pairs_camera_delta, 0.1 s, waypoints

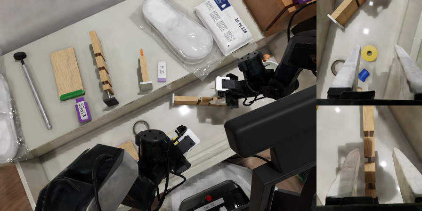R 194 -37 865, -64 12 76, 4 -98 18, 45. L 63 105 720, 46 -26 85, 65 75 -11, 44. Camera 762, 0 -19 -98

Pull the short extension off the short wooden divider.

R: position x=-5 y=+9 z=+19 rotation rx=+0.0 ry=+0.0 rz=+0.3 grip=-1 | L: position x=+0 y=+1 z=+1 rotation rx=-0.2 ry=-0.1 rz=-0.2 grip=+1
